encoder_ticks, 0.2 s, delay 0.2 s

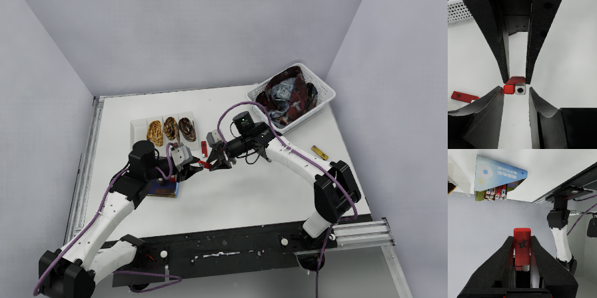R joints 33 93 71 -24 -62 -47, 251 23 197, -21 91 -35, -97 -25 -8, 22. L joints -28 62 45 -4 44 18, 238 58 235, 27 -93 -25, -96 -27 -6, 28. Camera -128 -1 987, 48 -3 -87, -9 -100 -2
2427,3110,2855,1780,1346,1508,22,1735,2751,2560,2007,2551,2256,28

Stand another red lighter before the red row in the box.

2427,3110,2855,1780,1346,1508,12,1734,2751,2560,2007,2549,2256,12
